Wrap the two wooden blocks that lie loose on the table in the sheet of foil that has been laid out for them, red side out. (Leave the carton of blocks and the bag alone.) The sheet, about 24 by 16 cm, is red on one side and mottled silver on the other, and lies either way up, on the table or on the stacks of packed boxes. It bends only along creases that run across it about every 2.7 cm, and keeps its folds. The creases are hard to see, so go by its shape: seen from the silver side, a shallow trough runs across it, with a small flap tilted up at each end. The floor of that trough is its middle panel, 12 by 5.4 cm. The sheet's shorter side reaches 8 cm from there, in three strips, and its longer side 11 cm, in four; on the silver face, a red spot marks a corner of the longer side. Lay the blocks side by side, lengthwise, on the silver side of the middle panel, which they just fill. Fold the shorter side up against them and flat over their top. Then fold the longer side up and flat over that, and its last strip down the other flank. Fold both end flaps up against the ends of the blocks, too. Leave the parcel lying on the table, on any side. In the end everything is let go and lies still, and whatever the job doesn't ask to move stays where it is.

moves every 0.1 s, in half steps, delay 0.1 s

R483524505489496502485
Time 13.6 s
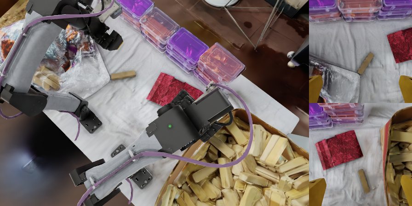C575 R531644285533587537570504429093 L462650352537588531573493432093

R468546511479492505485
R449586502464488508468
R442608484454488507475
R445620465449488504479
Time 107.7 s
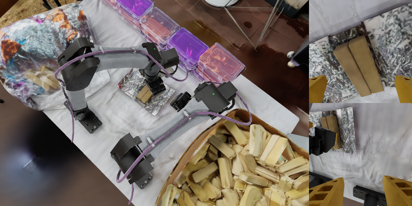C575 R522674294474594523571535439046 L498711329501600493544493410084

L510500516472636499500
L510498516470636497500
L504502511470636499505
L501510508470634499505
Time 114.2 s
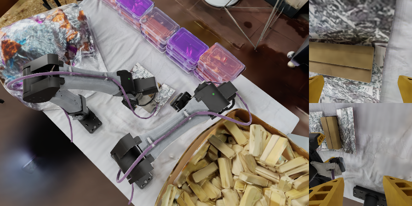C575 R522674294474594523571535439046 L484714316514598515444521420090

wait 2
L500512500
L502524500
L504536501
L506544501
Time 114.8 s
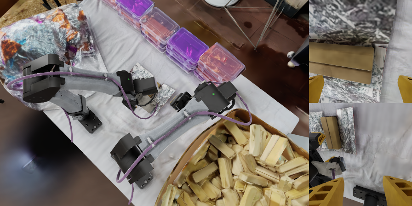C575 R522674294474594523571535439046 L484715316515598516444521420090

L506548501
L506546501
L506532501
L504522501
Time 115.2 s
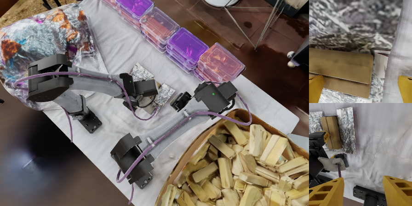C575 R522674294474594523571535439046 L485720316515598516444522420090

L498520498
L494520497
L496520499501500504492
L499520504504500503492
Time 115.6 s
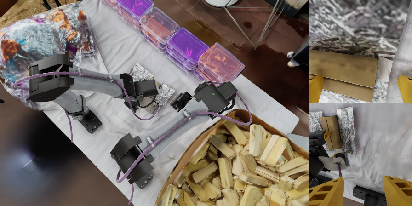C575 R522674294474594523571535439046 L486720317517597517445524420087

L499518506501500504486
L499518504499502506490
L499516506497502508485
L497516504494502509491
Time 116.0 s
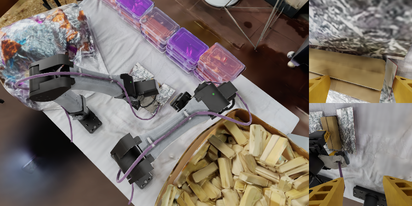C575 R522674294474594523571535439046 L487720319519596520446528421071

L499514504494504509487
L501514504497504508490
L497516504497504508492
L494518501496504510500
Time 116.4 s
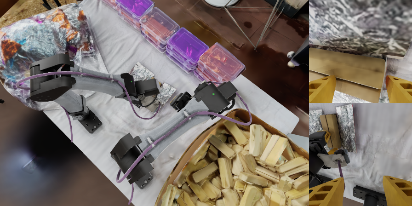C575 R522674294474594523571535439046 L488720319520596521446529421059

L487518492490504513510
L480516485483504517510
L477486478478504521508
L476452474476504522500
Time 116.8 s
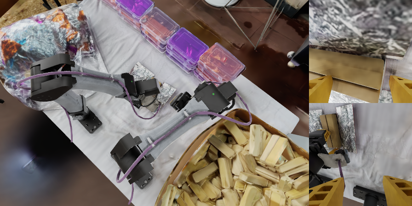C575 R522674294474594523571535439046 L488720319519596519446527420068

L476424474471504526500
L481404479467504527500
L480424485472504522500
L474456484479506517500
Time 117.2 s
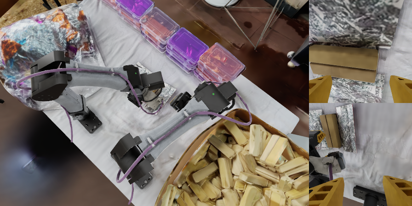C575 R522674294474594523571535439046 L488710318511599510445514417069

L465486488462480512488
L471488501444454505488
R493524517507500507500 L484484514429430498477
R486548536512500514500 L498484512422420493483
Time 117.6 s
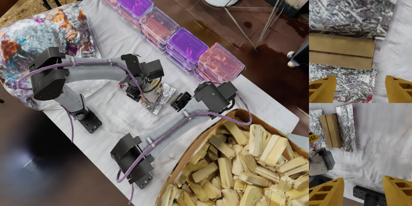C575 R522674294474594524571535439046 L484707320508600496458500409054

R474590561523496532500 L504486503416418492475
R466618582533494546500 L507484497414416490483
R463632591540494553500 L512482498413414488476
R462630593548492553500 L518478499413414486484
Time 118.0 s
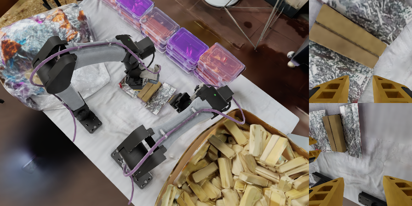C575 R520687299459586530563550440046 L483708326521593469500469405021

R466610582546492538500 L524480502414412484482
R470596570540494527500 L530482505414412484490
R475570553530494513500 L536492502414410482500
R479556541523494506500 L540500503412410481500
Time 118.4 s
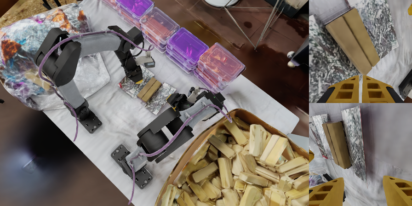C575 R517706308443571540551570449046 L484707329544577454536438431000

R481534527518496503500 L548510494434434483500
R481518517513496504500 L556514493456460485500
R480508511509496506500 L549504496476480486500
R478506509507496505500 L537496496484490487500
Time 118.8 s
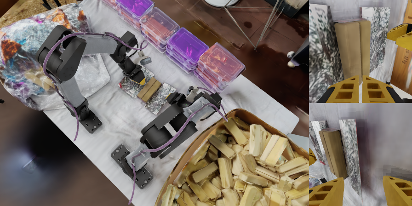C575 R518711311443569545552572454046 L488711329562563453552422465000

R477506504505496507500 L521492495487496490500
R475506504503496507500 L513492492487498492500
R479504503503496507500 L510494489487500492500
R488502502503498505500 L508494487487502492500
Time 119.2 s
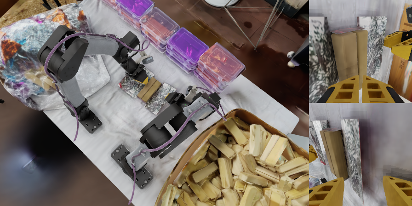C575 R516712312442568545551574456046 L491711330565560454551420468000

R494502499 L506494489491502494500
L503494492495502495500
L503494494
L501498496
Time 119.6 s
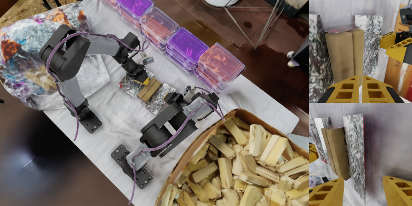C575 R515712312440566546550575457046 L492710328567556452549417471000

hold
hold
hold
R492504497 L495510493
R481508495 L492520485
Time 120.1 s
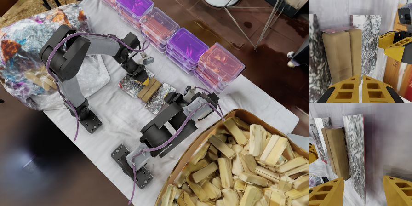C575 R514712312440566546550575457046 L492710328567556451548417472000

R475506502 L492526487
R475496514 L497528495
R478494521 L503522507
R476494522 L503520507
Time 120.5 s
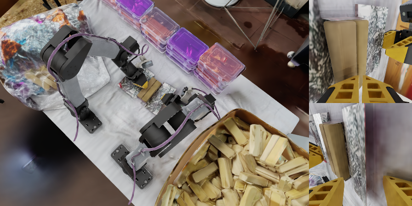C575 R511714312439564546549577458046 L491714325566556450549417472000

R485494516497502495500 L503516507
R490496511495502495500 L503514507
R495468507495502495500 L501510504
R493442507497502493500 L501506504
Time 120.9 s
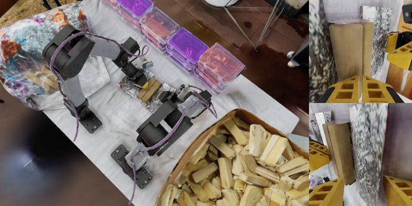C575 R508714314438564546549577459046 L491715326567556450548417472000

R490430509497502493500 L499506504
R492422511497502493500 L499506504
R489428514497502495500 L499506504
R487434516497502495500 L499506504
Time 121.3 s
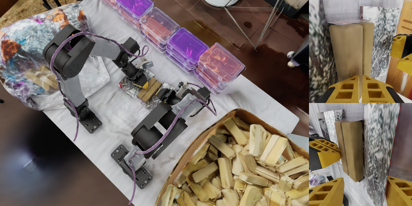C575 R506708315438564546549577459046 L491716326567556450548417472000

R482438521497502495500 L499506504
R480438525499504494500 L498506502
R477444531499504494500 L498506502
R474450536501504494500 L498504502
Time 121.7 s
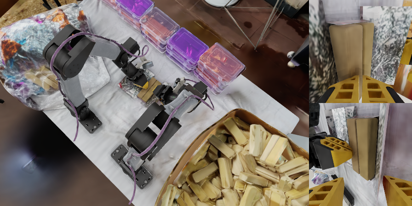C575 R502704318438565544549576458046 L491716326567555451547417471000

R471460540501504494500 L498504502
R470468544503506492500 L498504502
R477472541506506491500 L498504502
R484476536506508491500 L498504502
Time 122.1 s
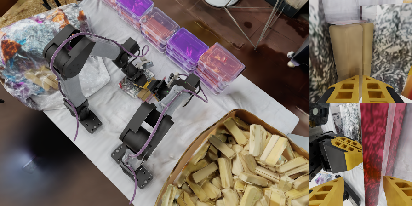C575 R495701323437565542549575456046 L491716326567555451547417471000

R489482529505508493500 L498478502
R492484525505506493500 L498452502
R496482522508506491500 L499450504
R499482520508504491500 L499448504
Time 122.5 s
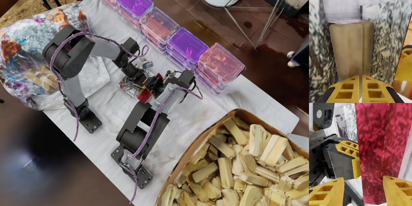C575 R492702325437565542548575455046 L490715325566557450549418472000

R499484516508504491500 L500450512
R501484516508504491500 L497454516
R499488516505504493500 L467450539510500504516
R497490518505504493500 L439446561518502511516
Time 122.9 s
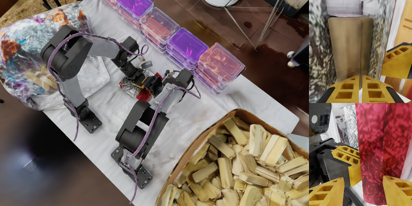C575 R491703326438565543548575455046 L489714326565558450552419473002

R495494519505502493500 L419442576525504520540
R493500519505502493500 L408442568530508525540
R495504519505502493500 L418454545521510520540
R495510517503504492500 L431466527512512512540
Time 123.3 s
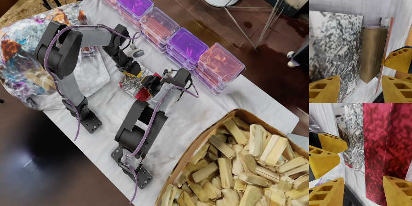C575 R490704327438565543549576456046 L478711339559569459561428467055

R497512516503504492500 L458472509505510505531
R499514516503504494500 L480472501504510501515
R502514514501504494500 L493472495500508498500
R504516513501504494500 L499472496501506496500
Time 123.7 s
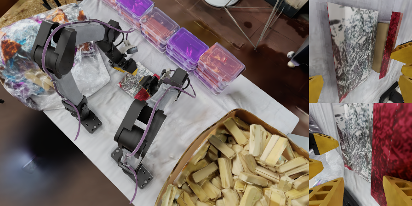C575 R488706328438565544549576457046 L471711342555574461564433463092

R504516511501504494500 L500470498501506496500
R505518509499504494500 L500470498501504496500
R505516509 L500474498
R507514509 L501480496
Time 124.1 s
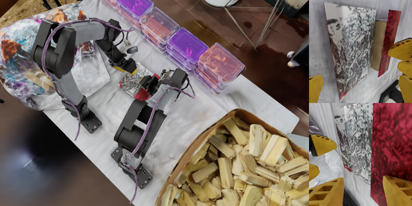C575 R488707329439565545549576457046 L471709342554574460563433461092

R507514509 L501484496
R505512509 L504486501
R505484509 L504490503
R505456509 L504494503
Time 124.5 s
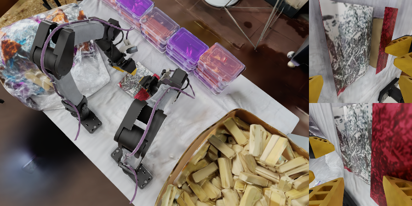C575 R488707329439565545549576457046 L471708341554574459563432461092

R505450509 L504498501
R507442509501500494500
R520452501503502492494
R532464493503502492494
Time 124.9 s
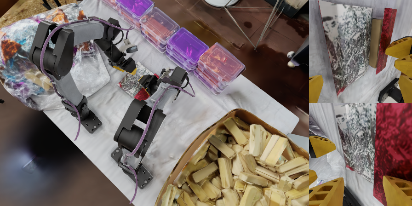C575 R487705329438565543548576455045 L471707341554574460562432461092

R555482475506502491478
R578496460508502489481
R584520455508500491475
R573546453505498493484
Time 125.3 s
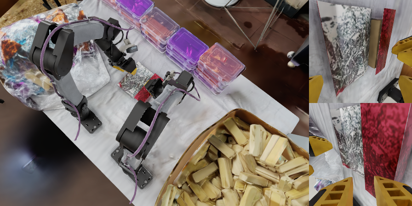C575 R494705325439565545548575455019 L471707341555573459562432461092

R542560466501494496486
R522558479501494496495
R505538493503494494500
R502524500503496492500
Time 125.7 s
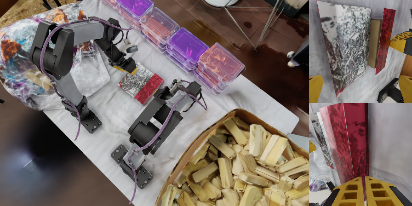C575 R500715320439565544548576455000 L471707341555573459562432461092

R503508509505498493500
R500502510503500492500
R501502508
R499500504
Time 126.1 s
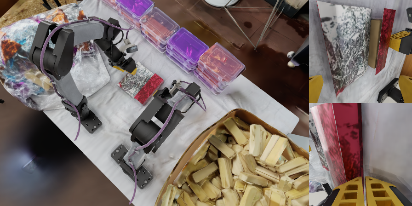C575 R500717321439565545550576457000 L471707341555573459562432461092

R504498503
R504498501
R504496501
R502496500
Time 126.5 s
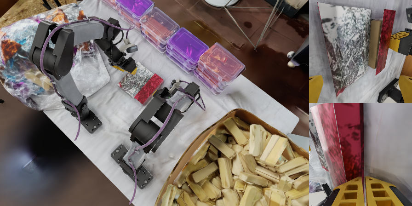C575 R500717321440565546550576458000 L472707342555573460562432461092

hold
hold
R502496500
R502496500
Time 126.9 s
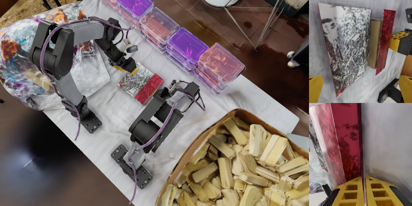C575 R500717321440566545550575456000 L472707342555573460562432461092

R502494500
R502494500
R502494502
R502494502 L499520504500504500500
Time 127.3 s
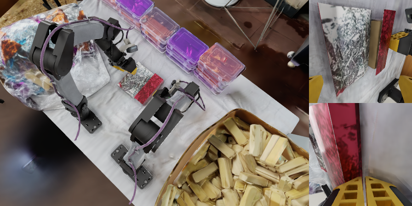C575 R500718321440567545550575456000 L472707342555573460562432461092

R502494502 L499540508500508500500
R502494502 L499548508500508500500
R502494502 L497554504498508502500
R500496500 L500542498498506502500
L501532492
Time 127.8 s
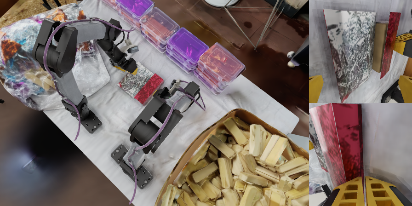C575 R500717321441567545550575456000 L472711343555573460561432459092

L507526481496504501500
L512524474495504503500
L522522467493504503500
L528516468495502503500
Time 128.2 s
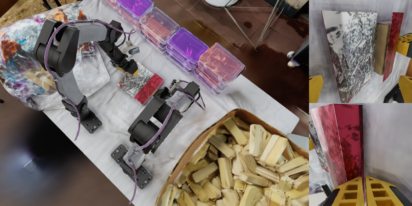C575 R500717321441567545550575456000 L473712342555573460560432458092

L520512477
L510508487
L505472493
L505440493
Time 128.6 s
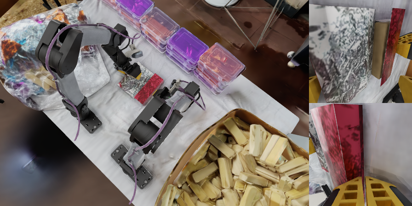C575 R500717321441567545550575456000 L476714339554574459561432459092

L510426487
L513426484
L518438475491502503500
L519446469489502504500
